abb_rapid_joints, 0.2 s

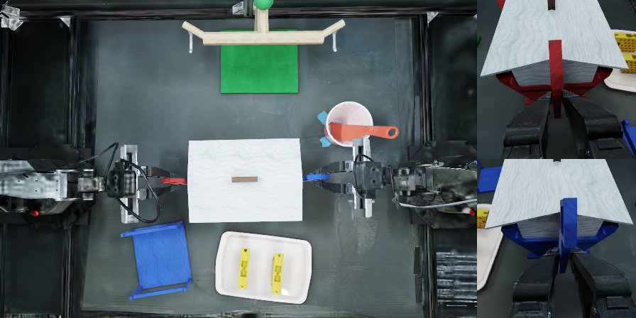R joints -6 -29 69 -21 -16 19, 15 -140 141, -1 89 -45, 100 0 -1, 8. L joints 1 -32 70 0 -15 -2, 9 148 139, 1 -90 -44, -100 -2 3, 8. Camera 5 0 900, 7 2 -100, -1 -100 -2
T_ROB_R: MoveAbsJ [-6.3,-28.6,69.1,-21.0,-15.7,18.8], vmax, fine, tool0;
T_ROB_R: g_MoveTo 7.5;
T_ROB_L: MoveAbsJ [1.2,-31.5,70.3,-0.1,-14.8,-1.6], vmax, fine, tool0;
T_ROB_L: g_MoveTo 7.8;

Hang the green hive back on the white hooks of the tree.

T_ROB_R: MoveAbsJ [-13.2,-29.6,68.1,-44.5,-16.9,37.1], vmax, fine, tool0;
T_ROB_R: g_MoveTo 0.0;
T_ROB_L: MoveAbsJ [9.5,-32.6,69.2,33.5,-14.6,-29.0], vmax, fine, tool0;
T_ROB_L: g_MoveTo 0.0;
